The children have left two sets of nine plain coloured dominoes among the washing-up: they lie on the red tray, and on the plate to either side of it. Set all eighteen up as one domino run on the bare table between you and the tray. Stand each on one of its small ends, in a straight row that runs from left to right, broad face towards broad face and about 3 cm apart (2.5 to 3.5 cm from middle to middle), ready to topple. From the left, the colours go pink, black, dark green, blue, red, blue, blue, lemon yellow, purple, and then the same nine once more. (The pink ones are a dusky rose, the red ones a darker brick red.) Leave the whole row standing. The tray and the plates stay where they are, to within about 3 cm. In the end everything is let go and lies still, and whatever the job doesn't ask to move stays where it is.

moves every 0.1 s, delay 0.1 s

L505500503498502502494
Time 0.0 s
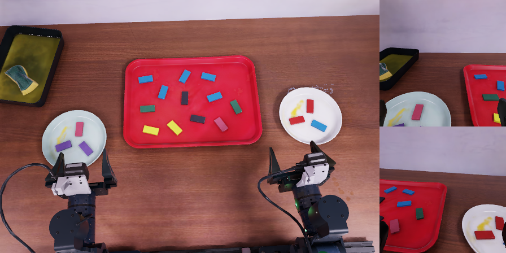C569 R558682310486512598599498515095 L436679304490508599599500510096

L509500505496504505494
L517499509493507508488
L521494512492509511488
L526487515492511514488
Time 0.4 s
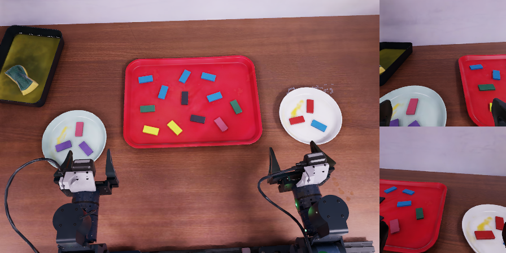C569 R558682310486512598599498515095 L441683306497519598600506502080

L527482517493512516488
L528483518492512517488
L528483519492512518488
L529483520493513518488
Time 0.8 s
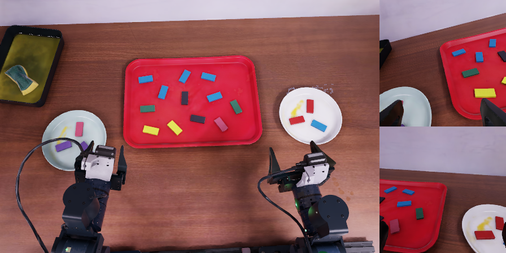C569 R558682310486512598599498515095 L452683312509535593596522482060

L528486520493513517488
L529488520492513517488
L530488521492514517493
L531487522493514516500
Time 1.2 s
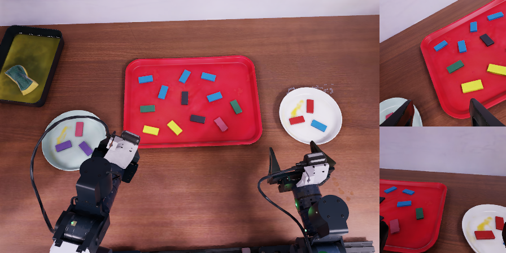C569 R558682310486512598599498515095 L461684317515551585586535463046

L531488522493514516500
L532489522493514516500
L532490523493514515500
L532489524493515515500
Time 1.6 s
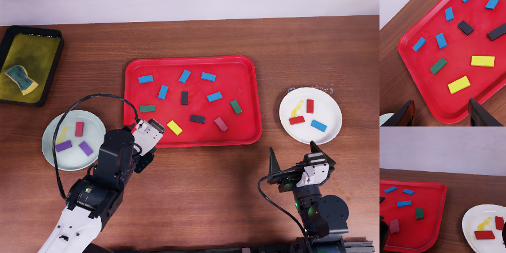C569 R558682310486512598599498515095 L470686322517565574574541446046

L532491523493515515500
L533493523493515514500
L533495523493515514500
L533497524493515514500
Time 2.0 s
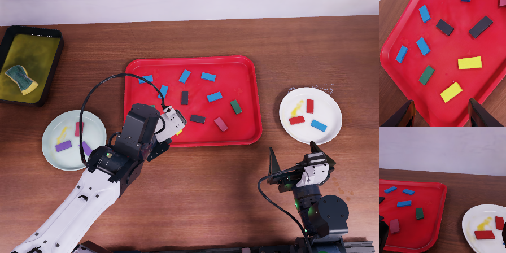C569 R558682310486512598599498515095 L479689327516578560557543429046

L533498524493515514500
L533500524492516514500
L533502524492516514500
L533504524492516513500
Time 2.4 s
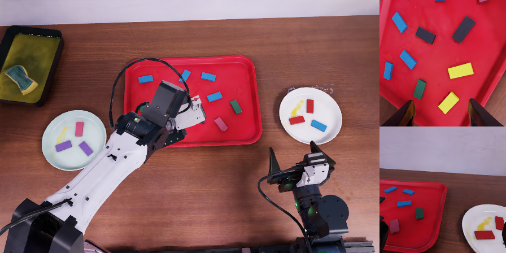C569 R558682310486512598599498515095 L489692333510589545537539415046

L533506523492516513500
L532509522492516513500
L531512521492516513500
L529515520492516514500
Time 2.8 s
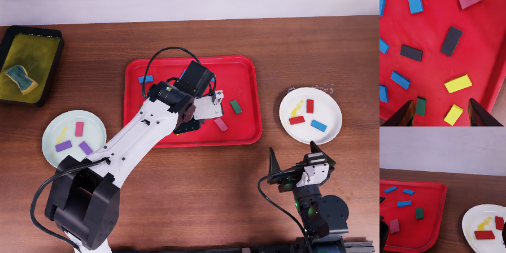C569 R558682310486512598599498515095 L497697338501595530517529406046

L528518520492516514500
L525520518492515513500
L522520516493514511500
L517515514495511508500
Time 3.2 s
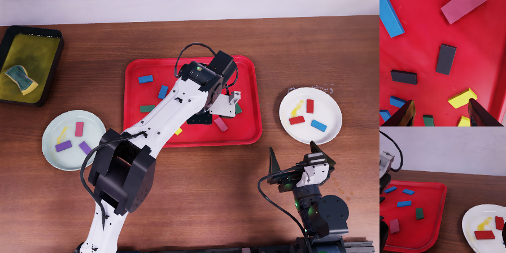C569 R558682310486512598599498515095 L505706342489598516497516401046

L514513511497510507500
L511511509497509506500
L510511507498508505500
L509511506498506504500
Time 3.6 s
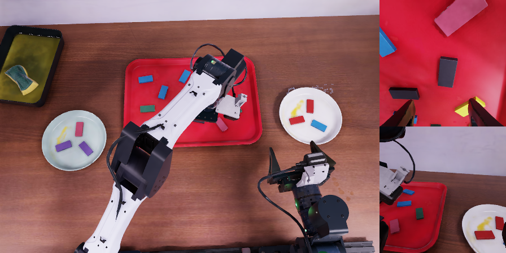C569 R558682310486512598599498515095 L507709344484598512489510401046

L507510504499505503500
L507509504500504502500
L507509504499504502500
L507510504499503502500
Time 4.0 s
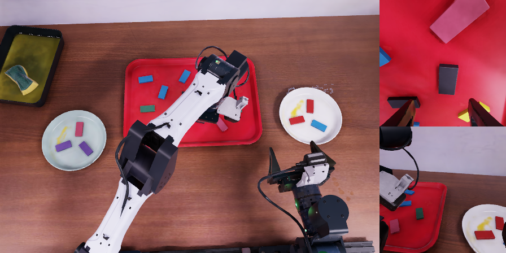C569 R558682310486512598599498515095 L507712345481598510485508401046

L507509503500503502500
L506507502
L506503502
L505502502
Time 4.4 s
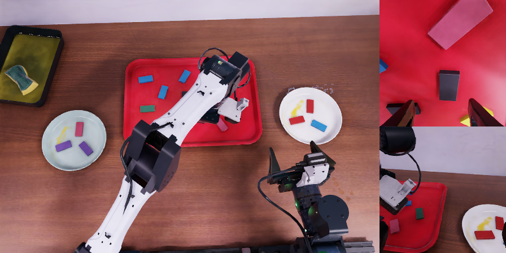C569 R558682310486512598599498515095 L507714345479597510483506402046

L505502502
L505502502
L505502502
L503502501
hold
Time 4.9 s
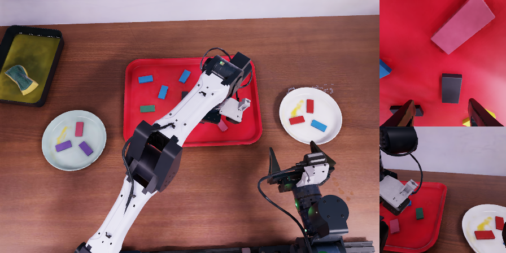C569 R558682310486512598599498515095 L509715345479597511482507402046

hold
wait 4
R500500500500500500494 L499509496497500502500
R500500500500500500494 L497519492495500503500
R500500500500500500488 L497524492495500504500
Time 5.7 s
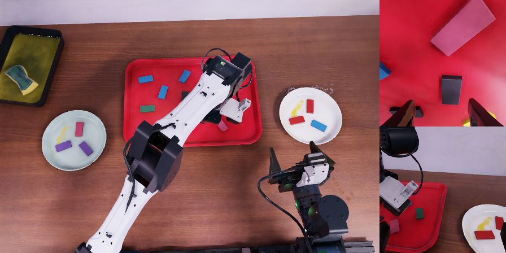C569 R558682310486512598599498515090 L508716345478597509482505402046

R500500500500500500488 L497523491495500504500
R500500500500500500488 L496518492495500503500
R500500500500500500488 L497513494497500502500
R500500500500500500488 L497508496
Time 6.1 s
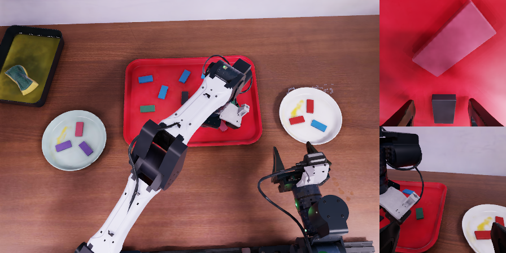C569 R558682310486512598599498515070 L508721343476597506481501402046

R500500500500500500488 L497506496
R500500500500500500488 L497505495498500501494
R500500500500500500488 L497506495498500501494
R500500500500500500489 L497506495498500501488
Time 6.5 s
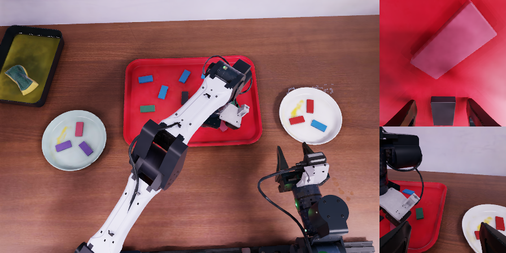C569 R558682310486512598599498515052 L508722343475597506481501402040

R500500500500500500494 L497504496498500501488
L498503498499500500488
L498502500500499500488
L500492502502499498488
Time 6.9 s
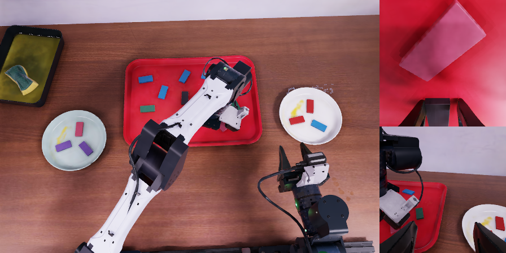C569 R558682310486512598599498515046 L508722342475597505480500402021

L501482504504499497488
L501476504504499496489
L501470503505499496494
L501460499507498492494
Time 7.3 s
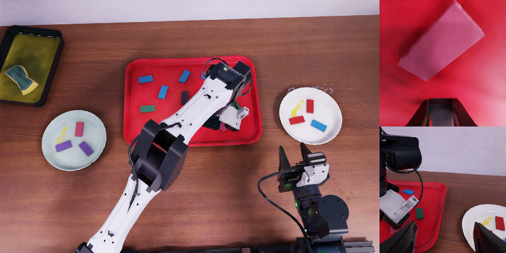C569 R558682310486512598599498515046 L508721342475597505480500402019

L502450496509496489494
L502443489510494484504
L503443483510493480500
L502451475509492477500
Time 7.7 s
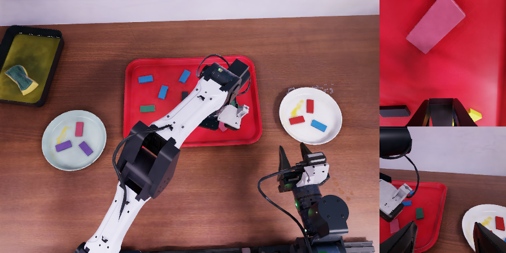C569 R558682310486512598599498515046 L507711339485598513483511402020

L502458471508491476500
L501466468506491475500
L502470468506492473500
L502475468505493472500
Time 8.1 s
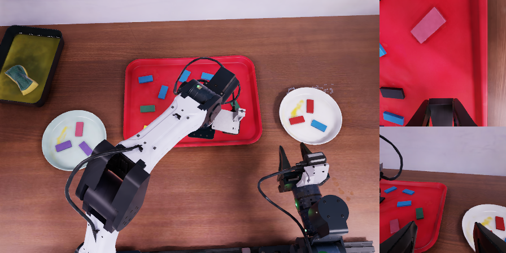C569 R558682310486512598599498515046 L507703330507597524494524403020

L502477468505493472500
L503480470504494472500
L502482471503494472500
L502484472502496472500
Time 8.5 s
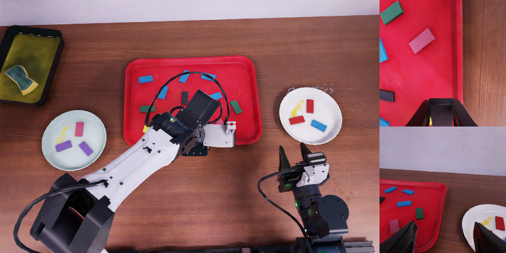C569 R558682310486512598599498515046 L508700320535587534507534406020

L501486472502496472500
R497499502499499500500 L501487473502498471500
R494499505498499499500 L501488472501499471500
R488499510496497498500 L501490472500501472500
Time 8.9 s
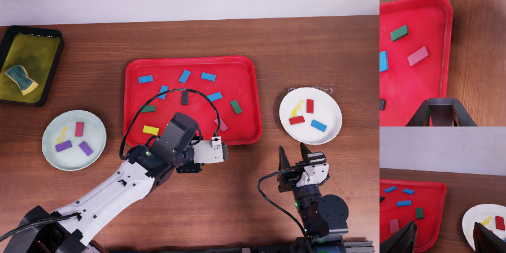C569 R556684310484515598599498517046 L508698312557571541519537409019

R486496513494497497500 L503492471499502472500
R482494518493497496500 L503493470498504473500
R478486522494496496500 L503495469496505474500
R474487527493496495500 L503497471495507476500
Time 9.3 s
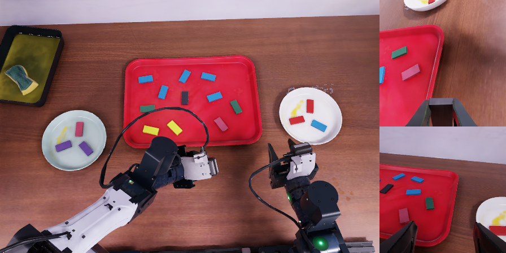C569 R550687314478526594597498523046 L508699305574553541525535410019

R472489530493495495500 L504498472493508477500
R481488524496497496500 L503499479493507484500
R480490524496497496500 L503505480490507488500
R475492526496495496500 L503503482492508488500
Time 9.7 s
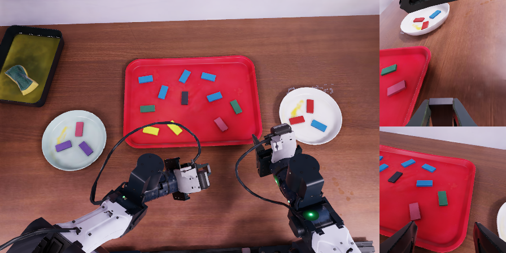C569 R541690322474541587595496531046 L510699298586537534525528407019

R473492528495495496500 L503503484492507488500
R473499528494494496500 L502506483491508490500
R471501529494493496500 L503506484490508490500
R469506528493492496500 L503506485490509491500
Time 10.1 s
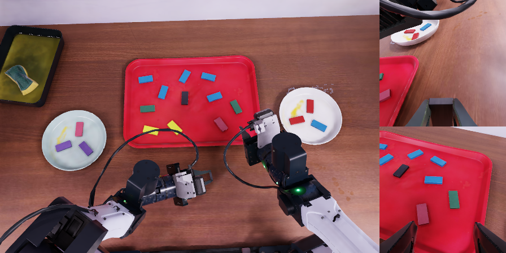C569 R534694329472552581593495536046 L511700294591529528522523405019

R470513525491491496500 L504508486490509492500
R471517523491490496500 L504507487490510492500
R471519522491490497500 L503507487490509492500
R476509515495491499500 L502504490492507494500
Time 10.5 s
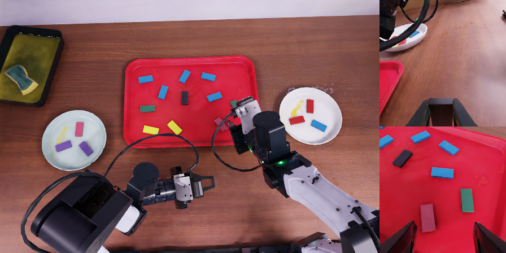C569 R528703335470565570590495543046 L513703291596523518515515402019

R480507512496492499500 L503508491492506497500
R483508510497492499500 L504510493492506498500
R484511510496492499500 L505510494493506498500
R485510508496493499500 L506507496495506498500
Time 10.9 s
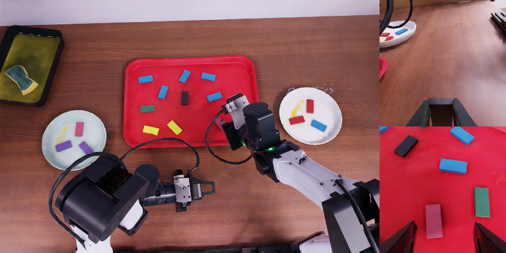C569 R525710337469571563588496548046 L513709288596524512511507401019

R487504509498494500500 L507501499497505497500
R488501509500495501500 L508500502498504497500
R490501508500496501500 L508500502499503498500
R491501507500496501500 L508501502499503498500
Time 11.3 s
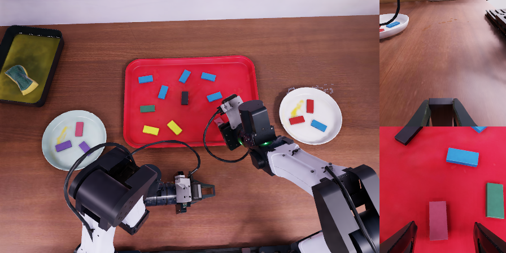C569 R524714337468574558586497551046 L514712287596525509508503400019

R491500509501496501500 L508501502499503498500
R492499509501496501500 L508502503498503499500
R492499509501497502500 L508501502499503499500
R492496510502497502500 L507499502499503498500
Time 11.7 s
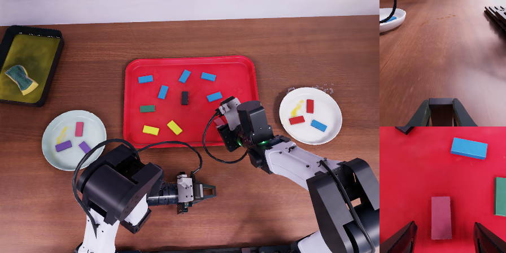C569 R523717336467576556585497553046 L515714288596526507507501400019

R492493510503498502500 L505498502500502498500
R492491510503498502500 L505495502500502498500
R493490510504498502500 L505495502
R493490511503498502500 L505495503501502498500
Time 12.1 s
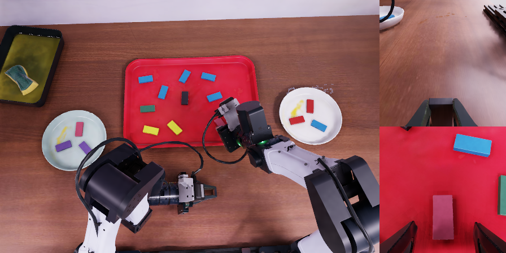C569 R523718336467576555584498554046 L515715287596526507507500400019

R493491510503498502500 L505495503501502498500
R494493508502499502500 L504495502
R497498503 L502496500
R499499502 L502497500
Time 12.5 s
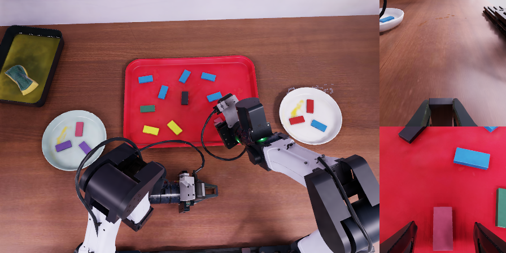C569 R521716339465574557584498555046 L516714288597525506506500400019

L501497500
L501497501
L500498501
L500498501
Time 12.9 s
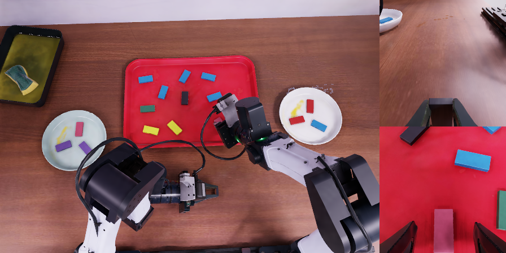C569 R521715339464574557583498555046 L516714288597525505505500400019

L500498501
L500498501
L500498501
L500498501
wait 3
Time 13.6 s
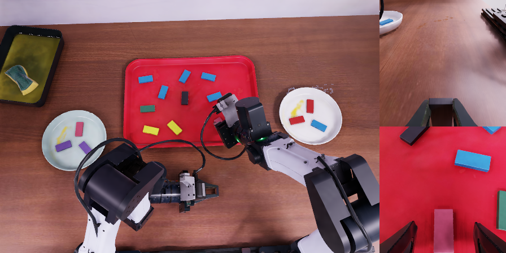C569 R521715339464574557583498555046 L516713288597524505505501400019

hold
R501510498498500499500 L500502499
R502519497495500498500 L500503498499500500500
R502524495494500497500 L500505498498500501500
R503521495494500497500 L500507497497500501500
R502513496497500498500 L500507497497500502500
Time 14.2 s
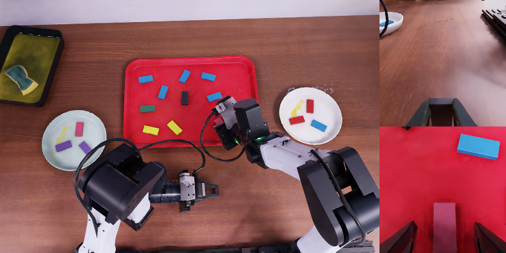C569 R521722338466578553583499555046 L516713288597524505505501400019

R501506498 L499508497498500502500
R502504498 L499507498
R502504497 L499506498
R502504497498500499494 L499506498499500501534
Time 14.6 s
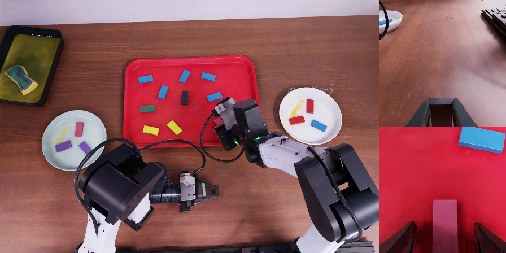C569 R521723338466578552583499555046 L516713288597524505505500400019

R502504497498500499494 L499506498498500501534
R502504497499500499488 L499506498498500501519
R502504497499500499488 L499505498
R502503497499500499488 L496499499500499500500
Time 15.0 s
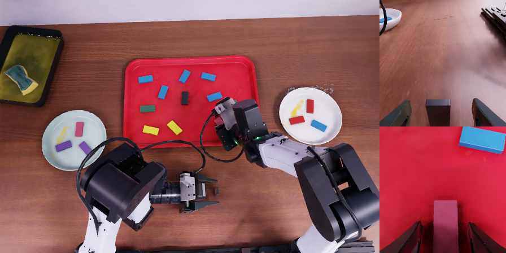C569 R521723338466578552583499555030 L516714287597525505505499400053

R502502498499500499488 L492493500501498499500
R501493500502501500488 L485488502498494501500
R500484503504501501488 L479484503496490502500
R500483506504501501490 L475480509493485503500
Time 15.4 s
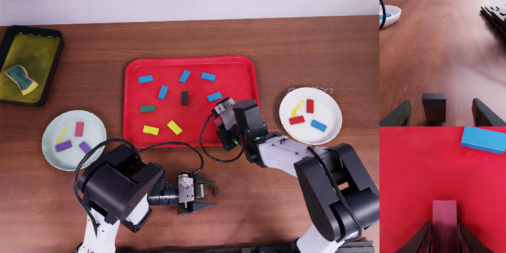C569 R521723338465578552583500556019 L513712287596527507508497400053

R500482509505503501494 L472483512490482505500
R499482510505507502494 L470485514488479505494
R499482512505512502494 L469485516490477504494
R500484512504518502504 L467489516489476503495
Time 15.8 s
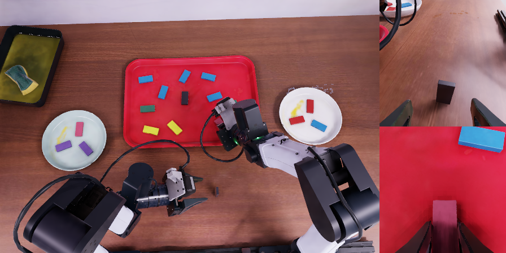C569 R522722338468579553585499552019 L505708289592535519526485405047

R499487512503521502500 L465491517489475503500
R500491511502523502500 L465493517489475503500
R503495511501524502500 L465493517490474503500
R504500508500525501500 L464495517490474503500
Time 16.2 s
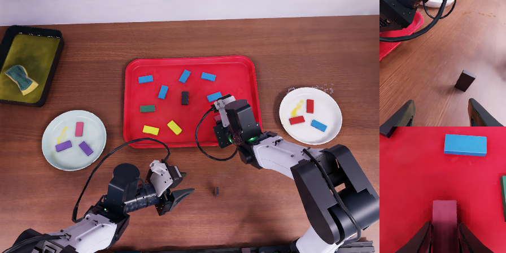C569 R521721340479578559594500534019 L494705293582544537551473418046

R505503507500525500500 L463495518490474503500
R504499508501524501500 L464495519489475503500
R504497508502523501500 L466492522490476502500
R505497508502519501500 L469486525491477502500
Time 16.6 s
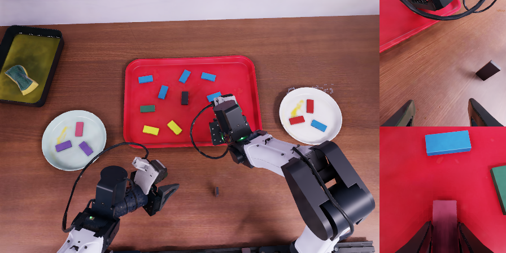C569 R521722342489579560599500517019 L484707295571554545568465436046

R504497507502515500500 L469485525490477503500
R504499505501511500500 L470486523489478503500
R503502502500507499500 L470486523489479504500
R503502501500505499500 L470488522488480504500
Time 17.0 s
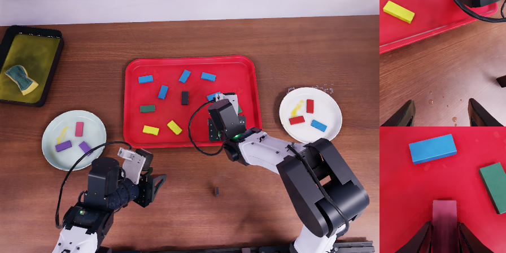C569 R522722343496579561600500507019 L474705299556567548582459461046

R502502500500504499500 L470490521488480504500
R502502499500503499500 L470492519486481504500
R502502499500503499500 L470493518485481504500
R502502499500502499527 L470492520486482505500
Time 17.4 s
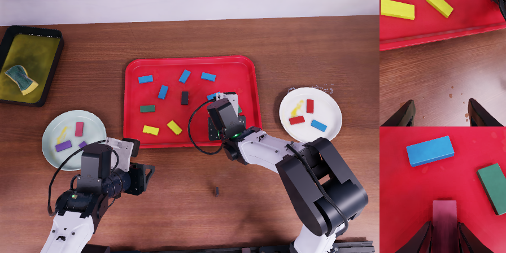C569 R522723344496579561600500506019 L467705302546578543589457482046

R502502499500502499527 L470492519486482505500
R502502499500502499515 L469494518485482505500
R500502498 L468494518485482505500
R500498499 L467495518484483504500
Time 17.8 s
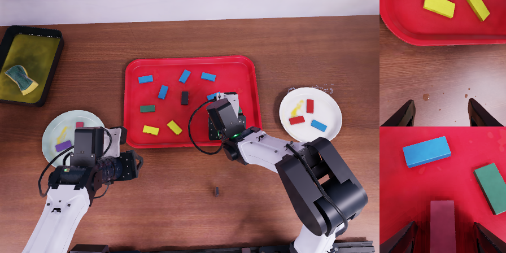C569 R522723344498578562600500504045 L459705306536588532592460506046

R500496499501500500500 L466495518484483504500
R500491499502500501500 L465496519484483504500
R500486499503500502500 L465497518484483505500
R500479499507500503500 L463498518484483505500
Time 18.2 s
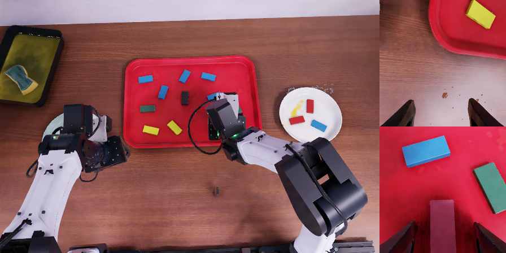C569 R522722343498579562600500503045 L449705311529595514589468531046

R500473500510500504500 L462499518484483505500
R499467500513500504500 L458501519484483505500
R500466501514500504500 L457503519484483505500
R500471500513500504500 L455506519484483504500
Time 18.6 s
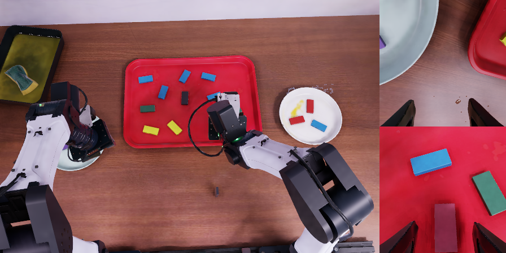C569 R521717344495573569600503504045 L439705316526597501584477549046

R501476499512500503500 L456507518485485504500
R501482498509500502500 L463506514489488504500
R502490498507500500500 L469507511491490503500
R502495498506500499500 L474507508492492503500
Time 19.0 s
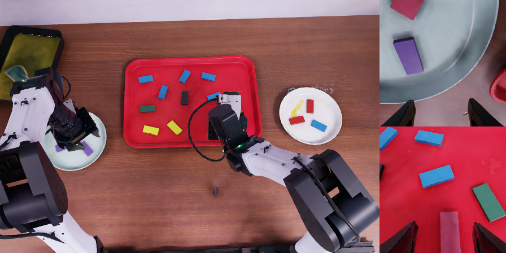C569 R521714344494567574600505503045 L429708321525596489578487562046

R503499498504500499500 L476508507493493502500
R503504497502500498500 L479508504493493502500
R504505497 L482505503495494502500
R504507496 L485505502496496502500
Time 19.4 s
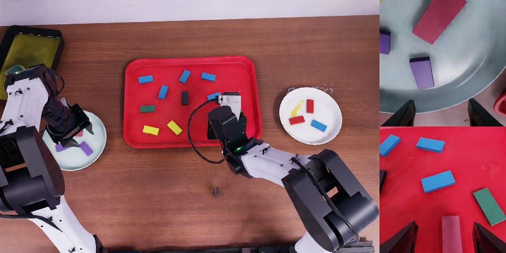C569 R520714345495564576600505503045 L424711323526595484574491567046

R503505496 L488506500496497502500
R503505496501499498500 L489507500496497502500
R503505496 L489508499495497501500
R503506496500499497500 L489507499495497501500
